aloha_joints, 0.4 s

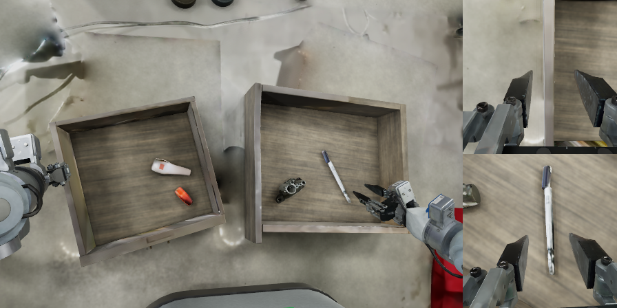R joints -8 13 -93 104 70 1 13, 283 -338 115, 41 22 -88, 46 -89 -1, 41. L joints 73 -19 -7 -105 -109 36 -44, 340 413 176, 20 5 -98, 24 -97 0, 39. Camera 296 195 871, 11 -22 -97, -2 -98 21
[1.267, -0.334, -0.122, -1.836, -1.909, 0.635, -0.774, 0.39, -0.147, 0.222, -1.616, 1.811, 1.222, 0.022, 0.232, 0.40]

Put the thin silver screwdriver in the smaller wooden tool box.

[1.267, -0.334, -0.122, -1.836, -1.909, 0.635, -0.774, 0.39, -0.176, 0.287, -1.605, 1.748, 1.254, 0.042, 0.245, 0.39]
